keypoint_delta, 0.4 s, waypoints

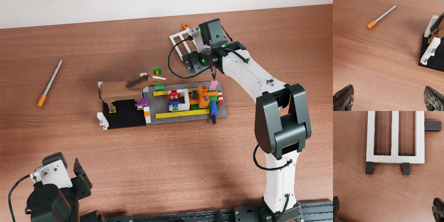R 120 837 484, -21 87 44, 91 0 43, 89. L -244 690 93, -30 58 76, 93 0 37, 63. Camera 910, 1 94 33, 100 -1 0

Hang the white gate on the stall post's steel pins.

R487557529496500499505501501 L500500500493501498502500500
